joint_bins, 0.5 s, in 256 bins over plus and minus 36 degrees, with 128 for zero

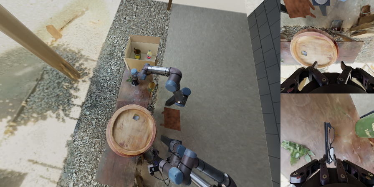R joints 74 -55 83 -112 -83 -73, 683 -368 61, -5 15 -99, -84 53 13, 30. L joints 72 -127 112 -103 -81 -15, 371 408 417, 49 0 -87, 1 100 0, 87. Camera 508 144 1384, 6 -28 -96, -98 -20 0

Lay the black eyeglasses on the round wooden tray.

145 116 129 134 131 168 0 128 128 128 128 128 128 253
